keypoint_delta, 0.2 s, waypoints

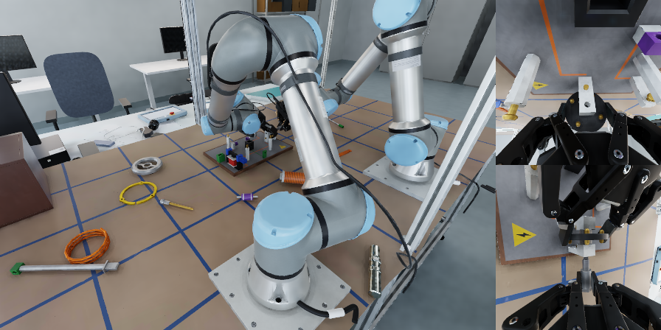R 163 511 1158, -32 86 39, -56 -50 66, 18. L 108 520 1116, 54 70 47, -65 -1 76, 70. Camera 579, -1 54 84, 100 1 0

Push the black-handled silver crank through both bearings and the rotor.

R497501498489491511510509486 L500500500526501470474500530
